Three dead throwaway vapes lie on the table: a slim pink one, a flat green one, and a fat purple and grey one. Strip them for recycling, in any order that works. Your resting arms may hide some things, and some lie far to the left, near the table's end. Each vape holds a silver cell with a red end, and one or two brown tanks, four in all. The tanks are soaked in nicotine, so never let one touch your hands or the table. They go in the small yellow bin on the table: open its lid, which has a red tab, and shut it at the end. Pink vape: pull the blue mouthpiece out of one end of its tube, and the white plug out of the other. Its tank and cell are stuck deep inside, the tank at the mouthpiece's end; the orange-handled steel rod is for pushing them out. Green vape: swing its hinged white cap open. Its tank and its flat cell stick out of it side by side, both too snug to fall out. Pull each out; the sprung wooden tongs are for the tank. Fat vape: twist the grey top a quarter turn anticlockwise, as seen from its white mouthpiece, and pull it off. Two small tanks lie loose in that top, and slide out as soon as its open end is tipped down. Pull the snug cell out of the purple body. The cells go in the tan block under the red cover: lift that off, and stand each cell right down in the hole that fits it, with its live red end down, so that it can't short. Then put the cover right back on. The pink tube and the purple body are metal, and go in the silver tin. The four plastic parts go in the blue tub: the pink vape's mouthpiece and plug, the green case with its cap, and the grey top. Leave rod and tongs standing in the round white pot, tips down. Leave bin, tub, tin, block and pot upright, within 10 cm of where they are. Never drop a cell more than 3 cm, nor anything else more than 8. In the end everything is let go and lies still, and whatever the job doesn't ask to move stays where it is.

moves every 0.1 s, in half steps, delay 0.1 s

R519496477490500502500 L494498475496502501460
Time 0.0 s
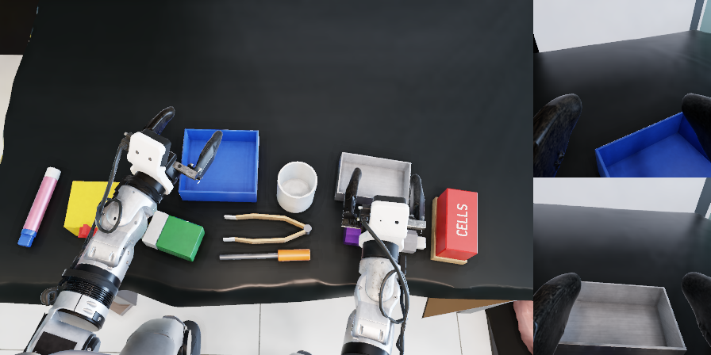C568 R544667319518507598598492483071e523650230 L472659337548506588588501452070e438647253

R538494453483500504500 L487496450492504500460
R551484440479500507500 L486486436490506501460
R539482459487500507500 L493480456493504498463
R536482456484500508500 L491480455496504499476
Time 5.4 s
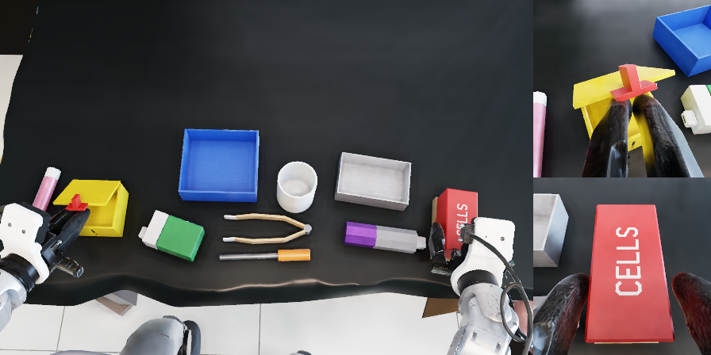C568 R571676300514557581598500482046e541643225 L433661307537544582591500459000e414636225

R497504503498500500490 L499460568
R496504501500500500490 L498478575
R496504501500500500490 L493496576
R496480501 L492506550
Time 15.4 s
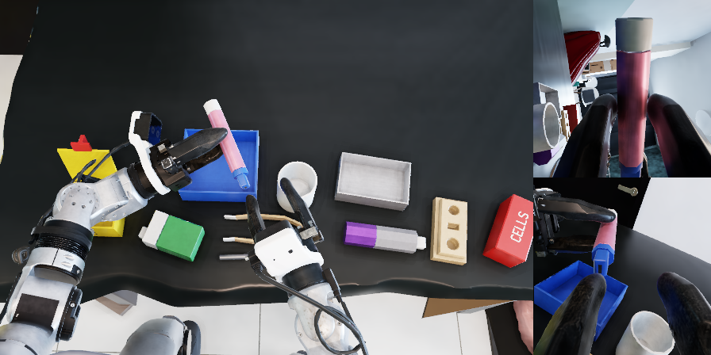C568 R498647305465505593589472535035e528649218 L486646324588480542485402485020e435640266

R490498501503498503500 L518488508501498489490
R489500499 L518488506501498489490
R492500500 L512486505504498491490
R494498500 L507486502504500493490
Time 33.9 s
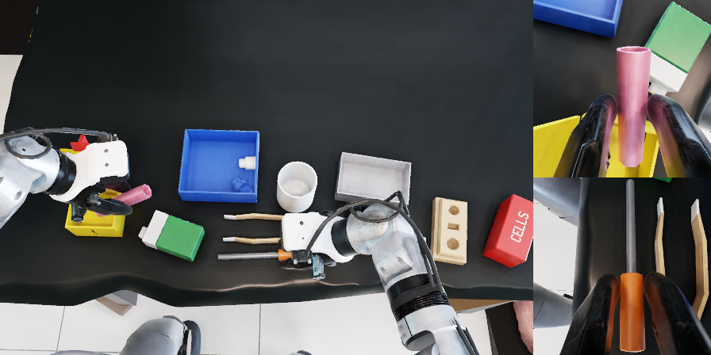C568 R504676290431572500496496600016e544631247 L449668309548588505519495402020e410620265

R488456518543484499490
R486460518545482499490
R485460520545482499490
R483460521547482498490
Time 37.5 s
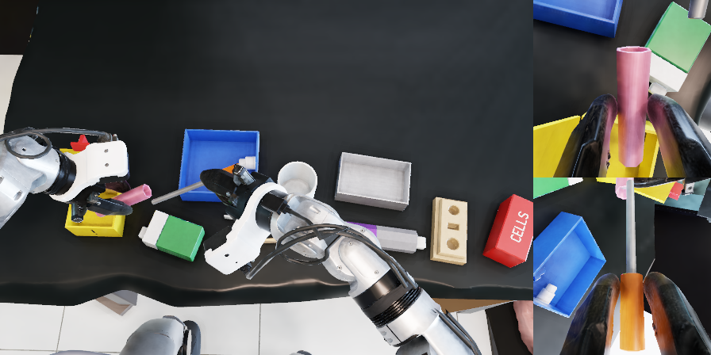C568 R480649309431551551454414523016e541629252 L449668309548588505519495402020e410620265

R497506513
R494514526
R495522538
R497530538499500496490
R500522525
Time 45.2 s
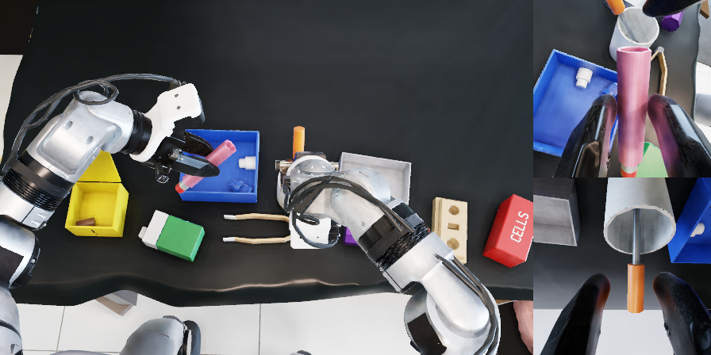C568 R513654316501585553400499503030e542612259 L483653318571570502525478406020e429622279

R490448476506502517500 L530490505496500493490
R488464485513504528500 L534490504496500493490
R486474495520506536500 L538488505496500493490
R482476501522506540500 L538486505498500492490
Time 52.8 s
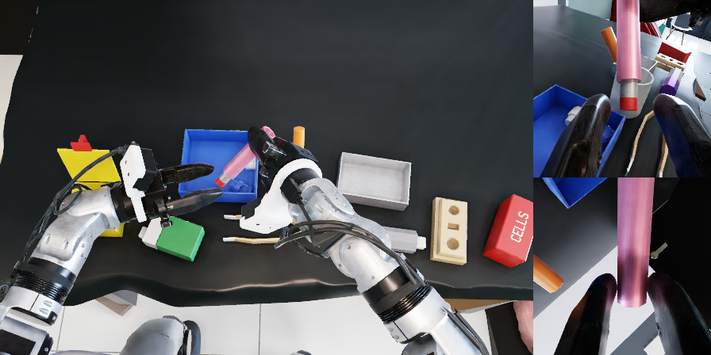C568 R497646324460545580427432502020e543627251 L481658313594512532534478408029e427644255

L516512506
L534522510
L527518510
L509512504
L500504502500500502477
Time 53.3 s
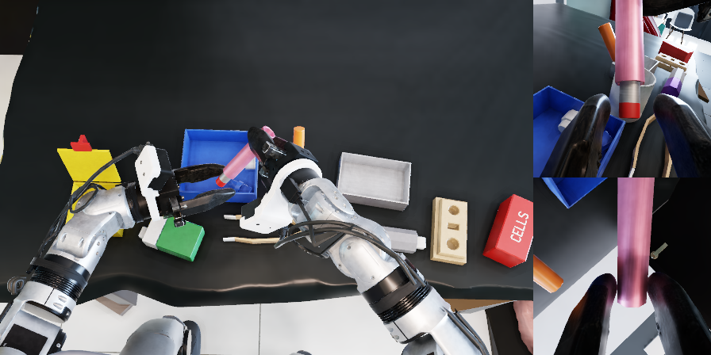C568 R497646324460545580427432502020e543627251 L485661314594513532534478409029e430644257

L500500502502500501477
L500500502502500501490
L500500502502500500493
L500498502500500500493
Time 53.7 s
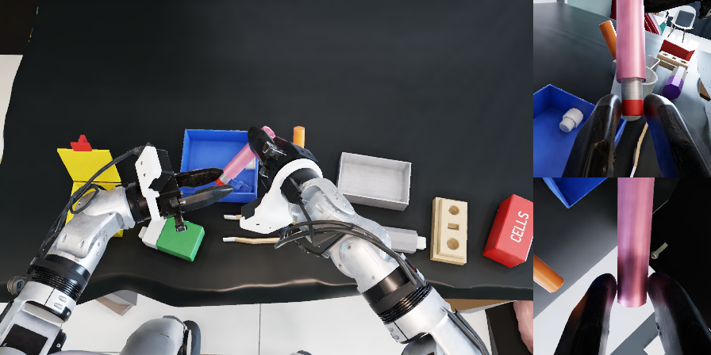C568 R497646324460545580427432502020e543627251 L485661314594513532534479408014e430644257

L500500502500500500493
L498504499
L493508496
R505494503 L488512495
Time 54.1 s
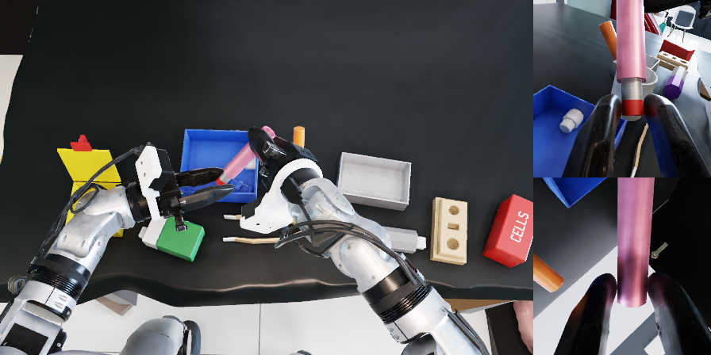C568 R497646324460545580427432502020e543627251 L485661314594513532534479408014e430644257

R512488507 L486514493
R517482510 L487514491
R517480510 L487510489502502500490
R519478512 L491504482508506500490
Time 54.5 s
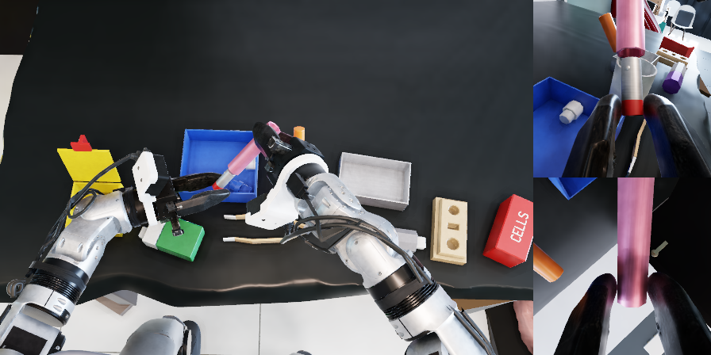C568 R500644325460545580427432502020e544625251 L484663312594512531533479408014e429644255

R524474514 L493502479512506499490
R539476515491512504490 L496498476513508501490
R552480511485524506490 L500494477512508499490
R566490508480532509490 L506492476512510499490
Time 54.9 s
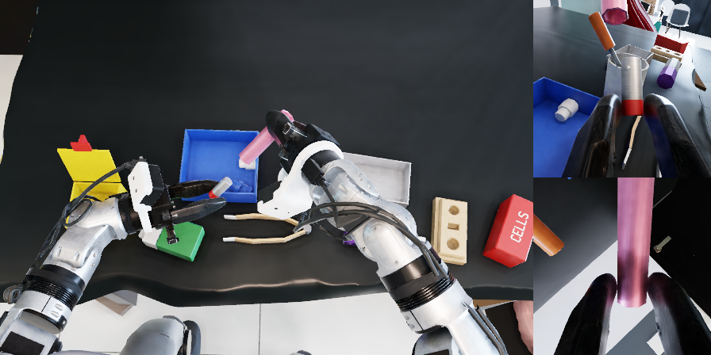C568 R506640328464548580428431509020e546622252 L483663309595511528530485406014e429645254

R574494508478536512490 L508488475514510498490
R578504507478538512490 L510488475514510498490
R582514504476540512490 L511486477514510498490
R583522502478540512490 L513484478514510498490
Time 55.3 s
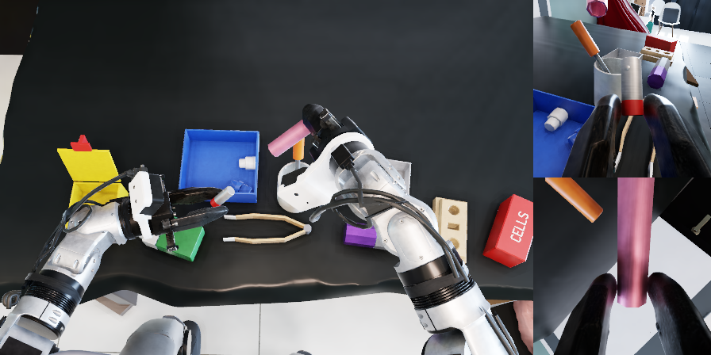C568 R519641328479557579437430533020e547621251 L484661305597508524525492403014e428645253

R584532499476540512490 L515484478514510498490
R555524498485526508490 L510488483508508500490
R553526497485526508490 L511488485508506500490
R561534497482532509490 L513486484510508499490
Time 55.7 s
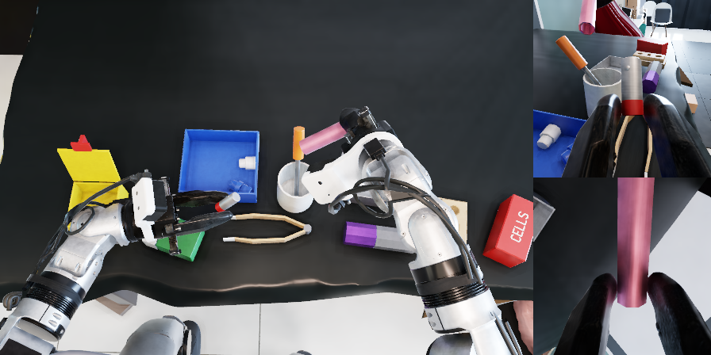C568 R529645328490564576449431551020e548621250 L486658303598506520520499402014e428645252

R571544494478540510490 L516484482512508499490
R568550493476540512490 L518480481514510498490
R560554493476540512490 L520476482514510498490
R558558492476540510490 L521478484512508499490
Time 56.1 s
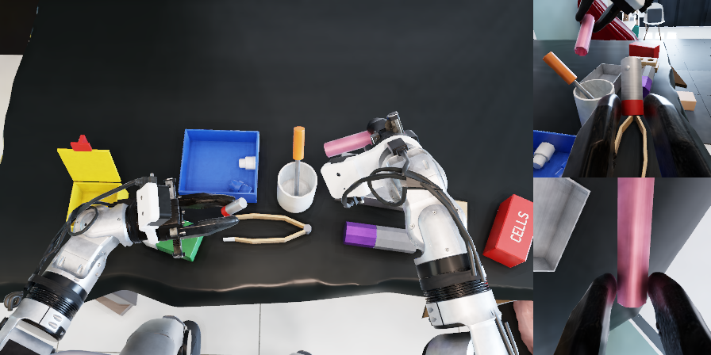C568 R541654327502574567468437570020e547622251 L489655300599505515515506401014e428645252

R551558491478540510490 L521476486514508498490
R548560488477538508490 L521476486514508498490
R536566489479532507490 L521476486514508498490
R528568489483526504490 L521476486514508498490
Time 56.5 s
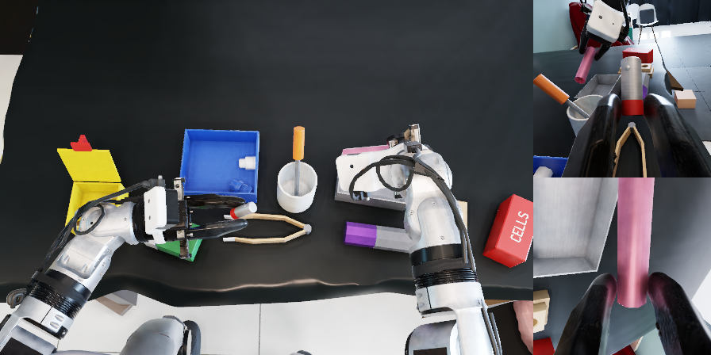C568 R549667325511583554491446584020e543624254 L493651298599503510509515402014e428645253

R517544494490514502490 L514484490508506498490
R512538497496506499490 L513486493508506498490
R504536501 L513486493508504498490
R500540500 L515484492508506498490
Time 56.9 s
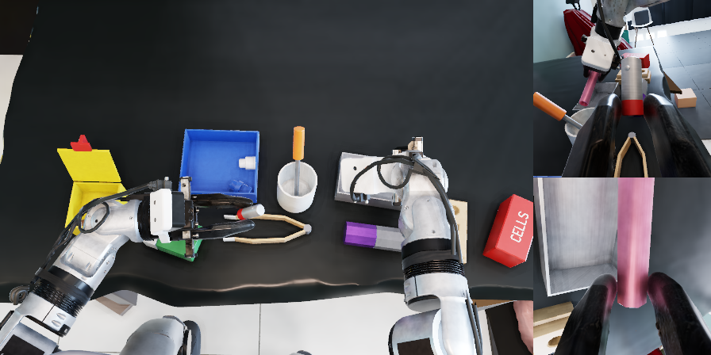C568 R550674324512585552497448586020e540626256 L495649297600503507506520402014e429645253

R504530499 L511486493506504499490
R504516499 L513486493508504498490
R502506500 L513486493508504500490
L513484493508506500490
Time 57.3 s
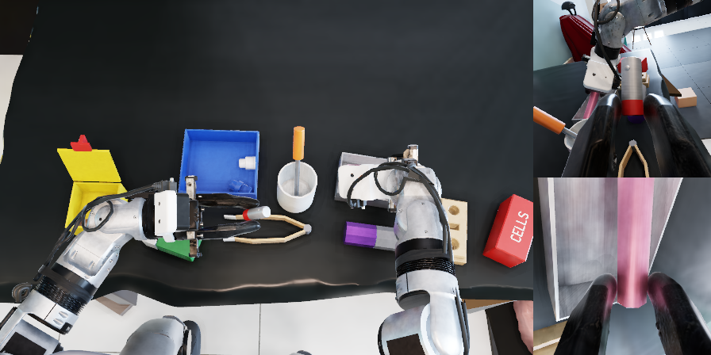C568 R551678324513585551497449586020e538626256 L497646296600502505504524403014e429645254

L509488496506504499490
R499498502499498496514 L509490496506504499490
R499498502499498496514 L509490494506504499490
R500500500499498496510 L511486493508504498490
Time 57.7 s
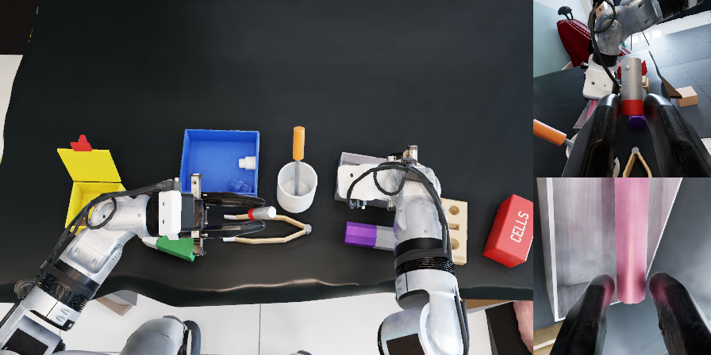C568 R550677324513585551496449586032e538626256 L498645295600502502502527404014e430644255

L511486493506504499490
L507490496
L503496497
hold
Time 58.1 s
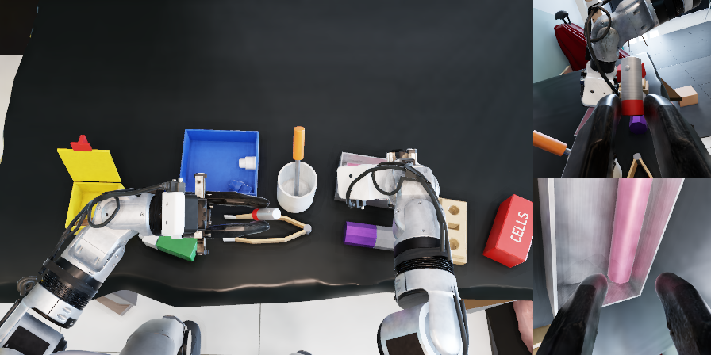C568 R550677324514585551495449586033e538626257 L499644295600502501501529404014e430644256

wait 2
L507490496506504499490
L515484494510506499490
R502476483500500502500 L516482492512508499490
R500450469501500504500 L515482492512508499490
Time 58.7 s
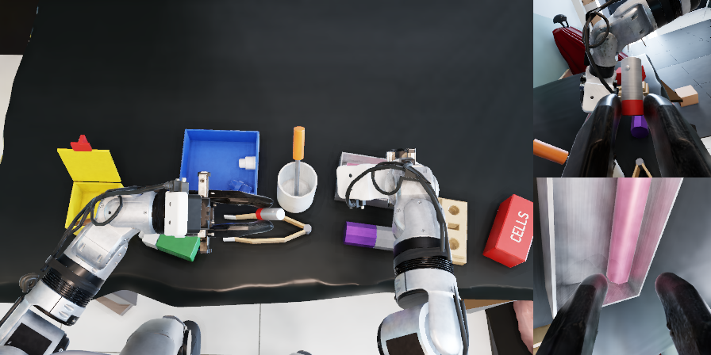C568 R551677323514585550495450586033e540626255 L501641294600501498498533406014e431644257

R493442473503500505500 L511488493510506498490
R481450482505496521500 L511486493510506499490
R484462479506496533500 L513486493512506499490
R487470474506496542500 L515484492513508501490
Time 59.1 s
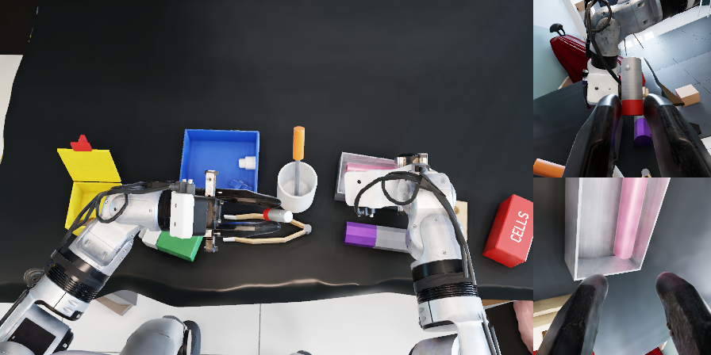C568 R551669317505586551499448586033e547626247 L504639293600501495495540409014e432644259

R482472478508496548500 L513484493514508498490
R480472478508496549500 L509490494508506500490
R480470478508496549500 L503496495
R481472476508496549500
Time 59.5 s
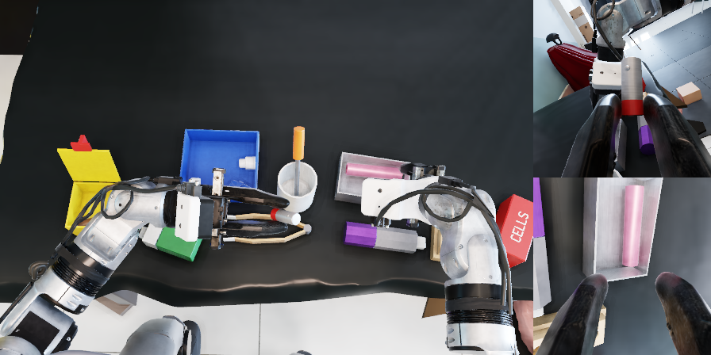C568 R548665312480582554511447584033e550626242 L505637292600501492492544411014e433643260

R481470474510496549500
R480468472510498549500
R479466472510498549500
R475464475508498549500
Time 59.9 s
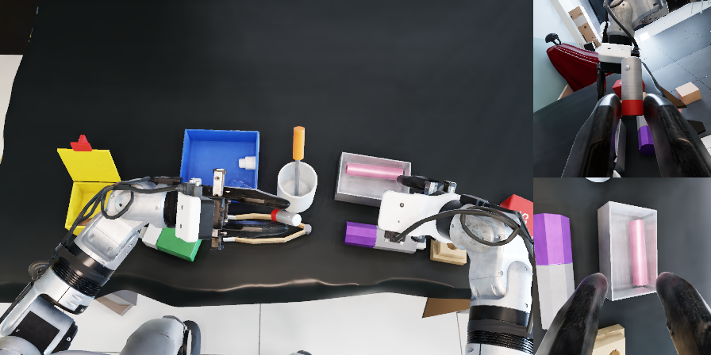C568 R543662306457571555523450583033e551627237 L505637292600501492492544411014e433643260

R475462475508498549500
R475462473508500548500
R474462471508500548500
R468458471506502548500
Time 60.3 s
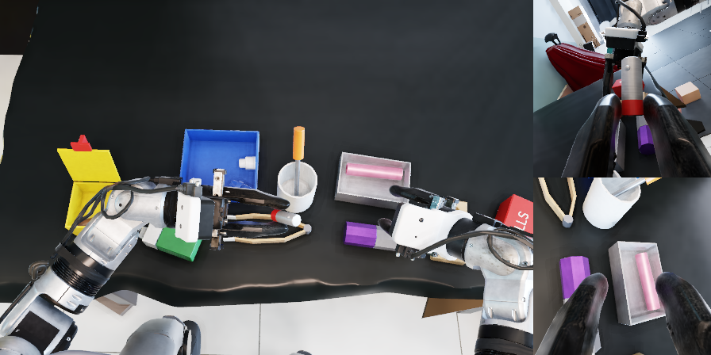C568 R539658301441558556534455583033e551629233 L505637292600501491492544411014e433643260

R464454474504504548500
R460452473502506549500
R461450475500506549500
R459448475500506549500
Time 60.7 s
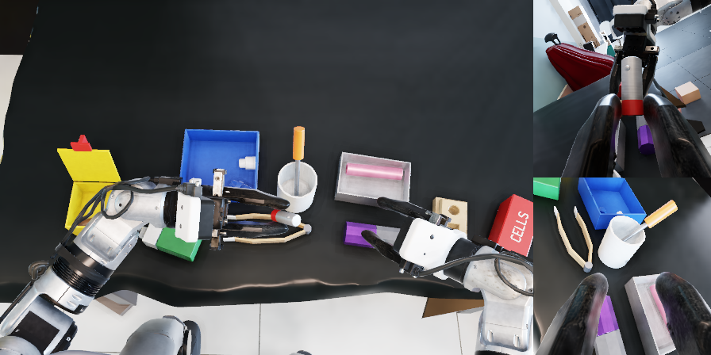C568 R530652295427538557548469582033e551632226 L505637292600501491492544411014e433643260

R457448476500506548500
R453446477500506548500
R451444477500506548500
R451446479499506546500
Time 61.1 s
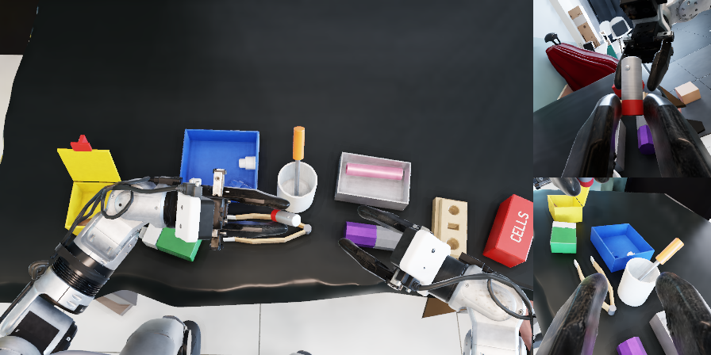C568 R521644291421518558556485581033e549634220 L505637292600501491492544411014e433643260

R457450484500506541500
R466458488500504533500
R473466490499504527500
R479474491500504523500
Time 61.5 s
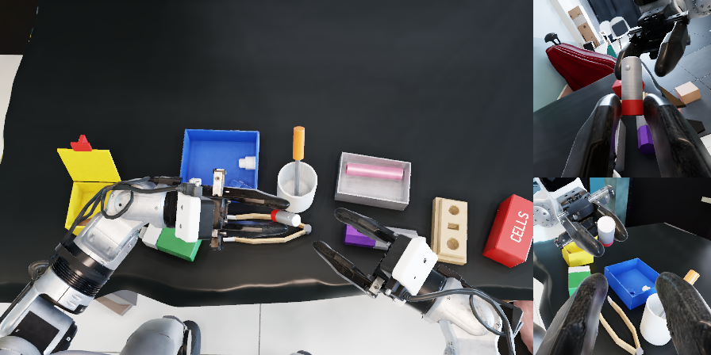C568 R514638289419504559559496581033e548636216 L505637292600501491492544411014e433643260

R483478492499504519500
R488482495500504515500
R490484494499504513500
R492486494499504513500
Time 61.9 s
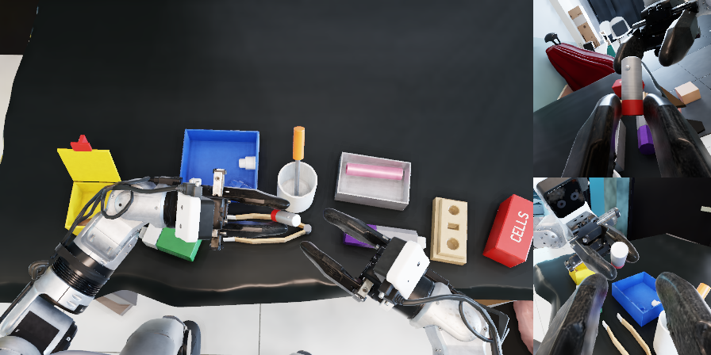C568 R511635288420499560560500580033e547636215 L505637292600501491492544411014e433643260

R492486494497502513500
R493486496497502513500
R495492497499504511500
R500496498500504506500
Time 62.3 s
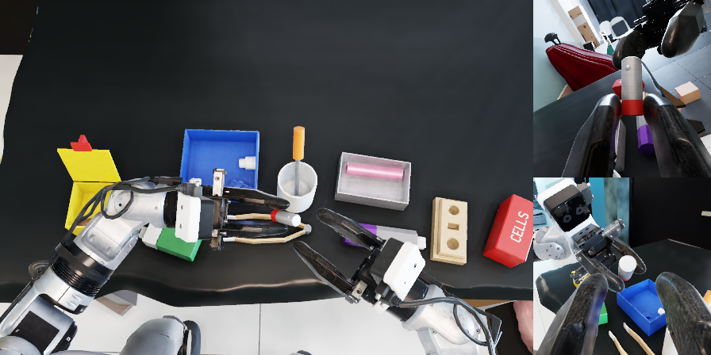C568 R510633287420495560560503580033e546637214 L505637292600501491492544411014e433643260

hold
R503500497
R503500497
R503500497
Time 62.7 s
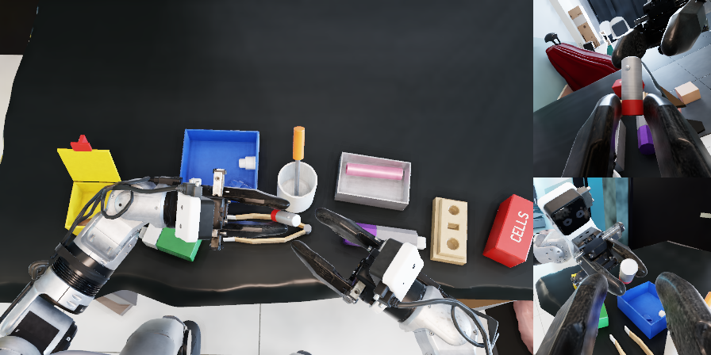C568 R510633287420495560560504580033e546637214 L505637292600501491492544411014e433643260

R504498499
hold
hold
hold
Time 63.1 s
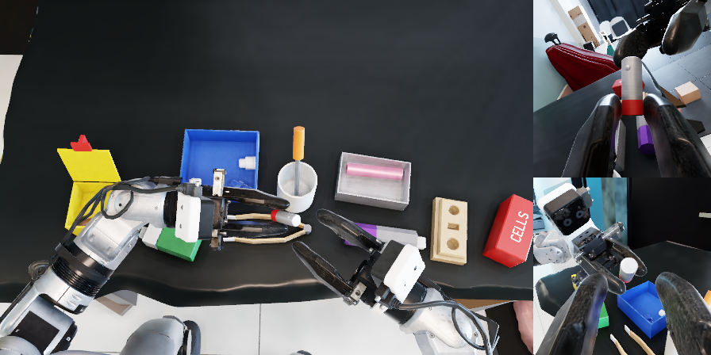C568 R510633287421494561561504579033e546637214 L505637292600501491492544411014e433643260

hold
R489500507500498502500
R479498516
R470502520499498502500
R468506519
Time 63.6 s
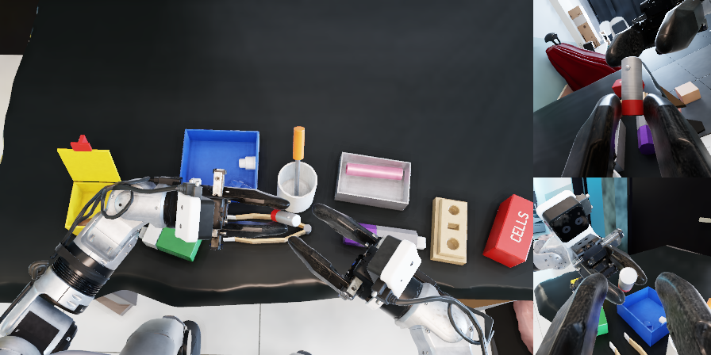C568 R507632290421492561561505579033e545638216 L505637292600501491492544411014e433643260

R476506510
R486506503
R494506501500498500474
R494504501500498500474
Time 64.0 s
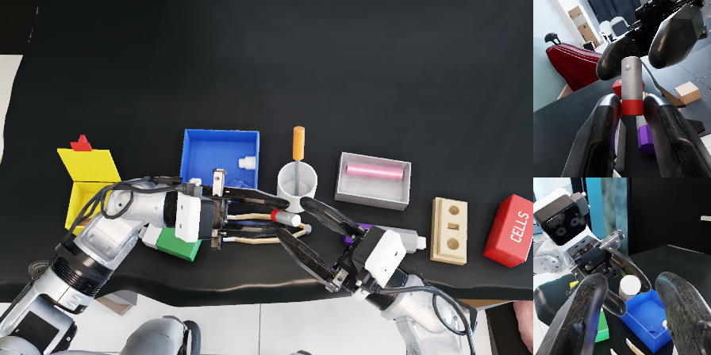C568 R505632291421492560560506580018e544639217 L505637292600501492492544411014e433643260

R496504501500498500487
R498504500500500498494
R498504500500500498494
R498502500500500498494
L502498500502500500515
L502498500500500500515
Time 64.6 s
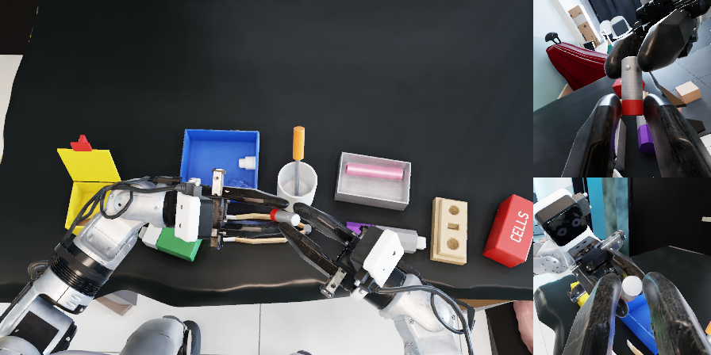C568 R505633291421492560560505580014e544639217 L505637292600502492492544411017e433643260

L502498500501500498511
hold
hold
L499504502
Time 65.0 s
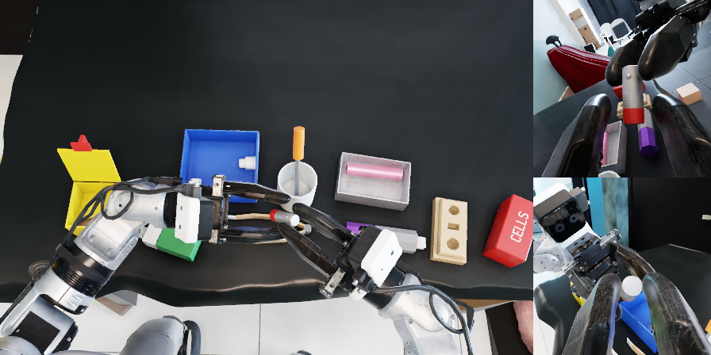C568 R504633291421493560560505580014e545639217 L505637292600500491492545411028e433643260

hold
R525488494496506499490 L473512509499500504500
R551478489491510496490 L444522516498500509500
R553476489491512496490 L440518517498500507500
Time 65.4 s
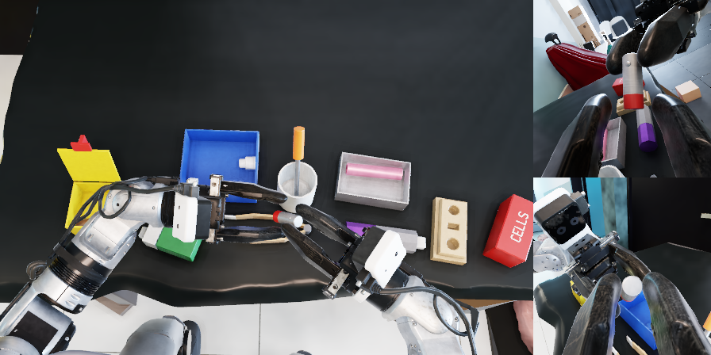C568 R509631289422497563563507578014e547636215 L500639293600504491490544411028e430642260

R562486499488518493490 L452514512498498515500
R572500506481524490490 L459512508497498528500
R560502508485520491490 L470510505496500524500
R563508511485522491490 L474508504496500524500
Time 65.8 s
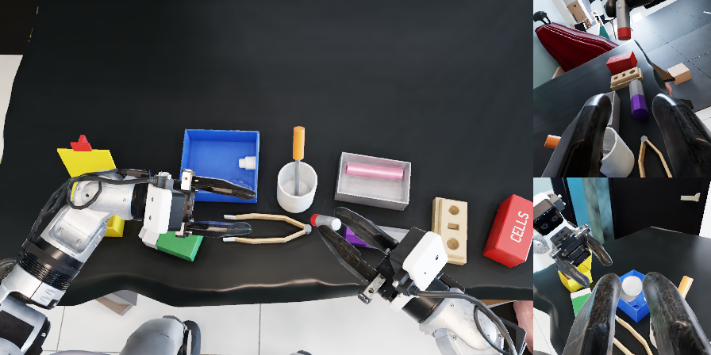C568 R518631289429506570570510570014e550631212 L493642295598517492485542410028e425640261

R574518514482526488490 L470510505494500526500
R569518513483524490490 L470508505496498526500
R572520515483524490490 L472508505496498524540
R579526517481526490490 L470512505497498528540
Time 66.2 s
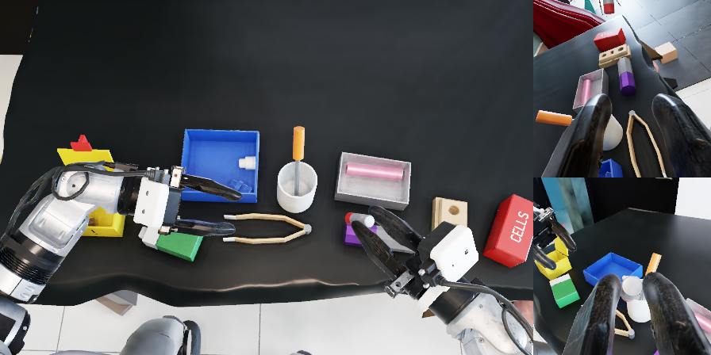C568 R528634291439518577579512560014e552627211 L489645295594532491480536409042e421636262

R574526516483524490490 L471512507498498525527
R574528516483526490490 L470516505497500528508
R577532520480528487490 L467520506497500530500
R572532517482524488490 L468518506497498528500
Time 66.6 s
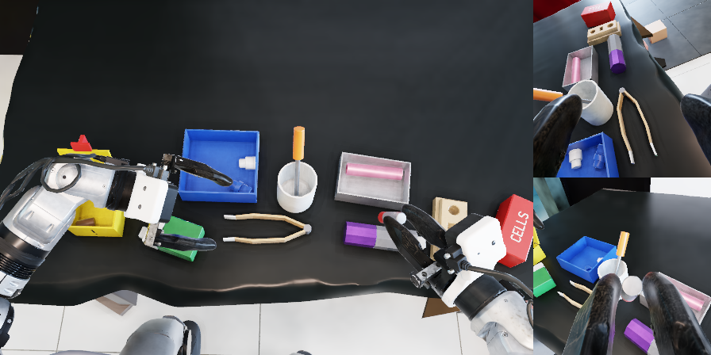C568 R540639294451530582587512547014e554625212 L484647296588547490474531409068e418633263

R570538517481526488490 L468522506497498528500
R575546518478528487490 L465526507498498532500
R566538516481524488490 L467524506499498527500
R568544516479526489490 L467526506497496530500
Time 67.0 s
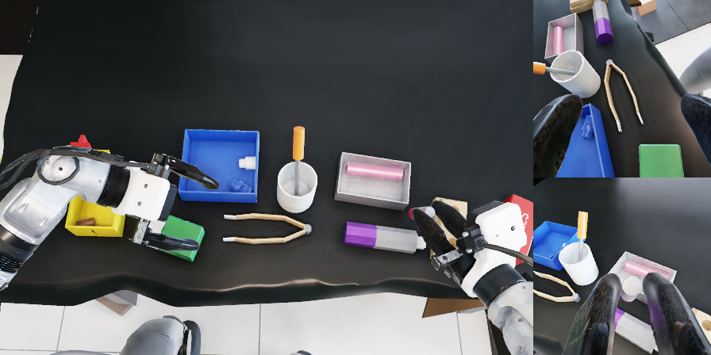C568 R551645298465542584594511534014e555624216 L478652297578561490469524408068e416629265

R570548517478528487490 L463530507498496532500
R564542515481524488490 L467526506499498529500
R561550513479526489490 L465532507497498530500
R565556519476530487490 L463538507498496533500
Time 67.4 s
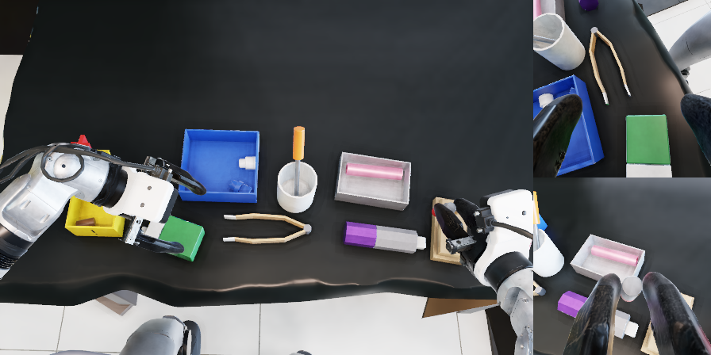C568 R560652301479553582598509520014e555624222 L474657297567573488466517408068e415627266

R553546513481524488490 L465534509499496529500
R550546510479524489490 L465536509499496527500e497480511
R546544511481522490490 L468536510499496527500e499480513
R543542514481522490490 L468538510499494527500
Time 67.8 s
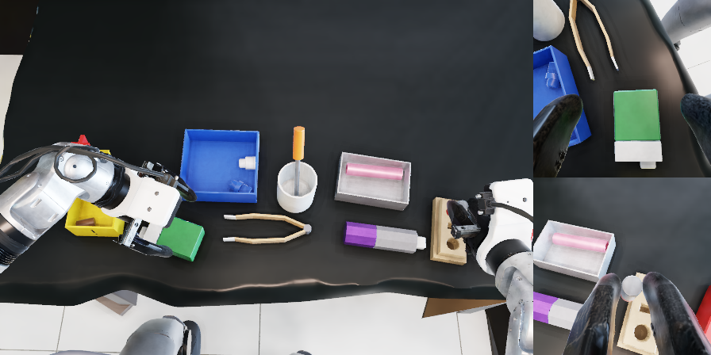C568 R567660306494564577600504505014e555625228 L468664297552585487463508407068e415625268

R536534503485516491490 L477526508499494519500
R525528500490510494490 L478522510500494516500
R518524499497506495490 L480520509500496515500
R513518503 L480520509500496515500
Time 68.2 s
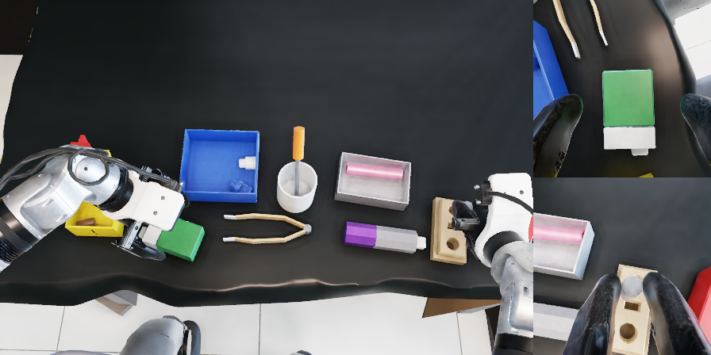C568 R570665306499568573600502499014e554626232 L466669297545588487464504407068e415624269

R511512503501504496490 L482518511501496512500
R511512501 L484514510501496512500
R511512501 L486512510501496510500
R511512501498504499490 L486512510501498510500
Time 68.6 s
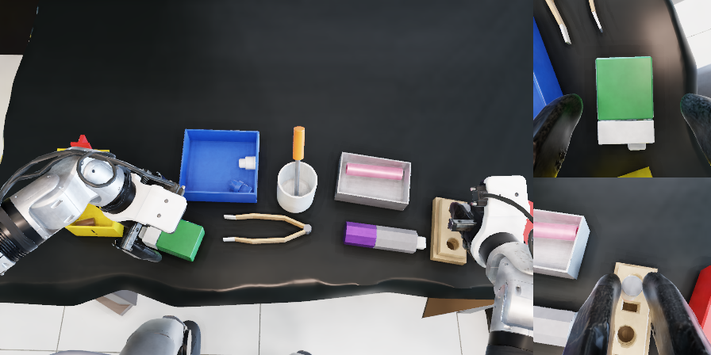C568 R571668306500568573600501498014e553627233 L464672297539591486464501407068e416624270

R511510501 L486512510501498510500e502488508
R509504502 L488506509502498508500e500488508
R507500502 L491502506
R505498503 L495500505
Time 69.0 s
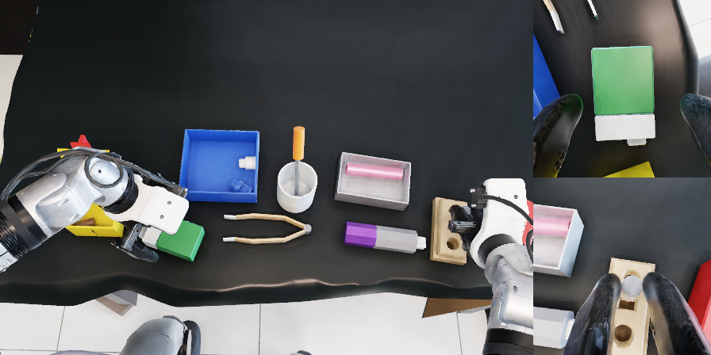C568 R571670306501569572600502497014e552627233 L463674297534593486463499407068e417623271

R505496503 L494498508
R507496502 L494496510
R507496502 L496496509
R505498503 L496496507
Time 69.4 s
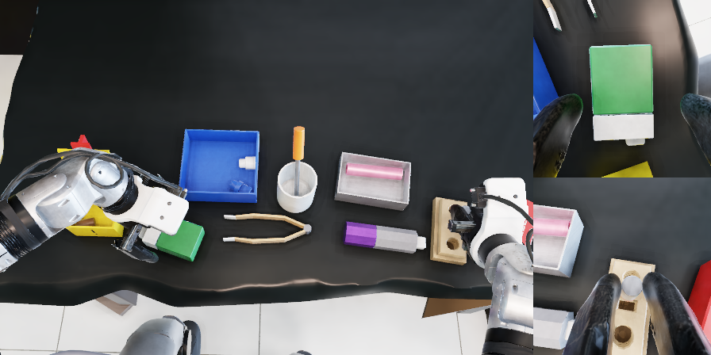C568 R572670306502569572600501497014e552627234 L463674297534593486464499407068e417623271

L498496507
L499496504
hold
hold
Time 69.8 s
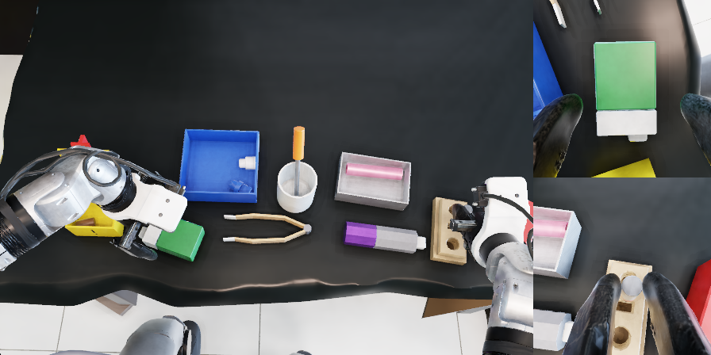C568 R572669306502569573600501496014e552627235 L462673298535593487465500406068e417623271

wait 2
R502504514 L508520498
R503510528501502498490 L516540496500498500500
R505512519 L517556496
R505512503 L515562494500498502500
